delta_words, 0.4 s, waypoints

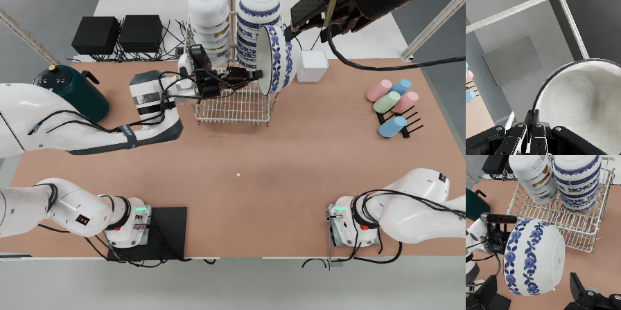R 133 248 336, -41 83 37, 90 30 33, 89. L 66 402 396, 98 -16 8, -12 -90 -41, 5. Camera 936, -1 93 36, 100 2 0

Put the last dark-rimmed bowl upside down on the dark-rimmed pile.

R right 0 tipaway 0 open 1 L right 20 down 2 away 8 tipright 1 close 5
